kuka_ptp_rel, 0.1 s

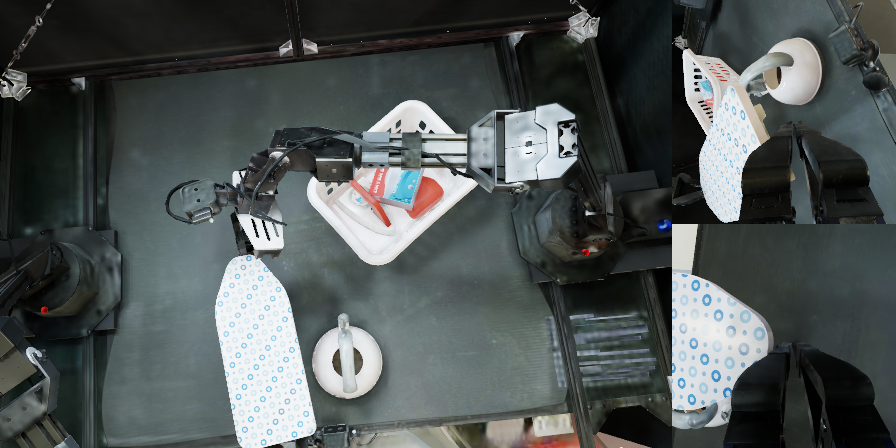R joints -10 30 -24 33 64 -26, -12 114 169, -42 42 -80, 91 21 -37, 0. L joints -59 30 -16 52 87 -30, -310 88 169, 49 -63 -60, -54 32 -78, 0. Camera -194 -23 1018, 24 -2 -97, -11 -99 -1

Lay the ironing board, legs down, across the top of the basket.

R: PTP_REL {A1 -1.15, A2 -0.37, A3 -0.65, A4 0.45, A5 2.13, A6 -1.23}
L: PTP_REL {A1 1.44, A2 -0.58, A3 -0.21, A4 0.78, A5 -0.56, A6 1.94}
